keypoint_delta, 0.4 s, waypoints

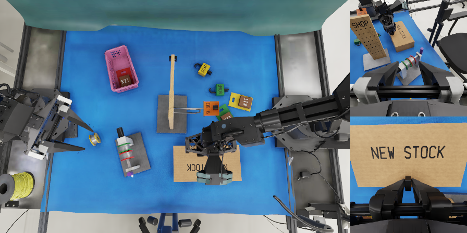R 113 705 18, 1 98 -19, -100 1 -1, 12. L -227 523 44, 83 44 -34, -37 -1 -93, 43. Camera 771, 1 98 19, 100 -1 0

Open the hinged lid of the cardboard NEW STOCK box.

R500465449493503577503502576 L500500500502500504498500496
